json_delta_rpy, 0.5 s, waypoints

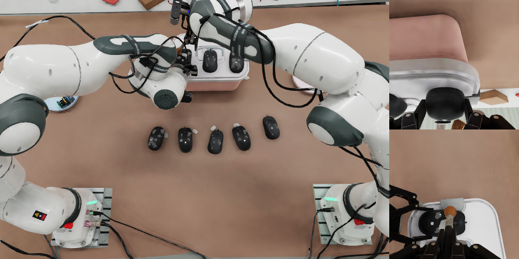R 591 74 276, 10 33 -94, 99 -13 5, 14. L 548 98 178, 76 -10 -64, 12 99 0, 58. Camera -37 31 1053, 32 2 -95, -1 -100 -3

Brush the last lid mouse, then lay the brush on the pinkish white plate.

{"right": {"position": {"x": 41.8, "y": -17.4, "z": -22.3}, "rotation": {"roll": -3.9, "pitch": -10.4, "yaw": 0.6}, "grip": 0.00}, "left": {"rotation": {"roll": -0.1, "pitch": 0.2, "yaw": -0.1}, "grip": 0.21}}
